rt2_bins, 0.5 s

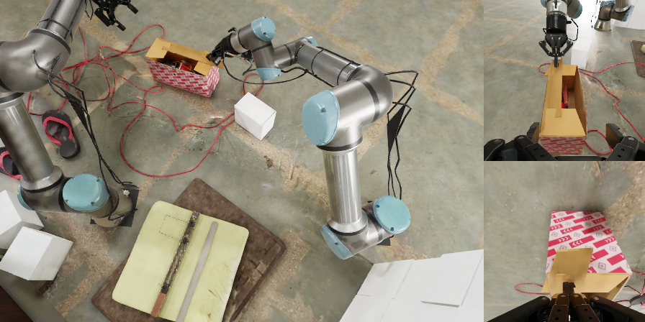R 595 155 168, 21 67 -71, -96 30 0, 1. L 639 442 282, -21 -68 -71, -96 29 0, 88. Camera -221 -20 1099, 38 2 -93, 7 -100 1

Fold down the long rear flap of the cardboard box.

0 103 83 193 127 128 128 22 128 128 128 128 128 128 0
